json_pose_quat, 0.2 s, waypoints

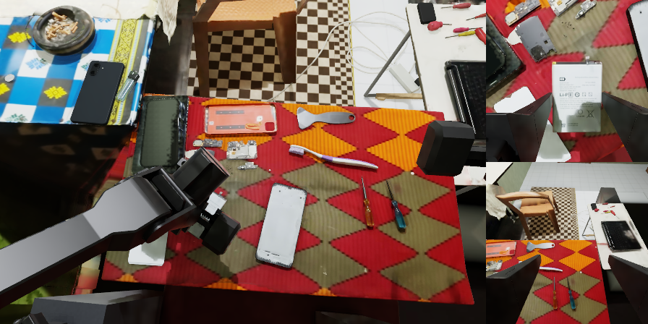R 350 -307 275, 74 -1 -67, 1 -100 2, 86. L 256 83 51, 23 -13 -96, -49 -87 0, 60. Camera 133 -14 677, 34 3 -94, 8 -100 0
{"right": {"position": [0.350, -0.307, 0.275], "rotation": [0.006, 0.914, 0.006, 0.406], "gripper": 0.086}, "left": {"position": [0.256, 0.083, 0.051], "rotation": [0.034, 0.959, -0.251, 0.130], "gripper": 0.060}}

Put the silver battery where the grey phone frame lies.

{"right": {"position": [0.350, -0.306, 0.275]}, "left": {"position": [0.257, 0.119, 0.095], "rotation": [0.033, 0.956, -0.260, 0.135], "gripper": 0.050}}
